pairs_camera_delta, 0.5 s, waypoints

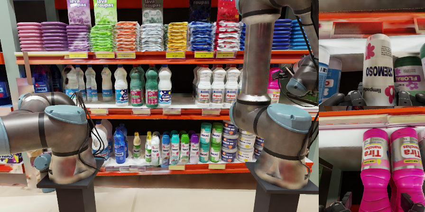R 669 -148 1043, 11 13 99, -99 -2 11, 83. L -572 315 1255, 4 11 99, -100 -1 4, 49. Camera 279, 0 -97 -23

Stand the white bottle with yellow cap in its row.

R: position x=+0 y=+0 z=+0 grip=+1 | L: position x=+3 y=+7 z=-79 rotation rx=-1.0 ry=-3.1 rz=-0.8 grip=-39
